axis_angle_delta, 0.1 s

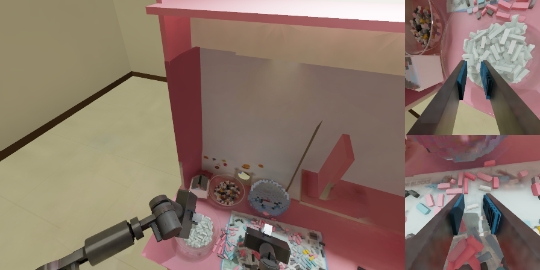R 379 -241 19, 58 -25 -77, -39 -92 0, 27. L 408 38 86, 28 -29 -92, -92 21 -34, 20. Base. Camera 56 0 840, 75 1 -66, 0 -100 -1

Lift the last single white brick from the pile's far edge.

right position: 0.0 0.0 0.0; gripper: 2.5
